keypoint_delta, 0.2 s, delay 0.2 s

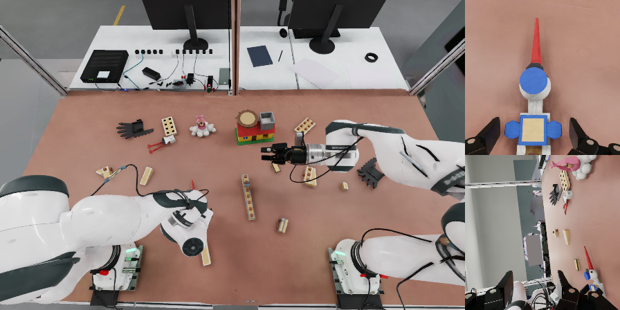R 125 771 385, -98 16 12, 15 98 -11, 57. L -181 1018 193, -13 85 50, 97 1 25, 83. Camera 1046, -1 90 44, 100 1 0

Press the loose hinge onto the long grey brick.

R500500500499496501500504500 L508459479507499501498500499
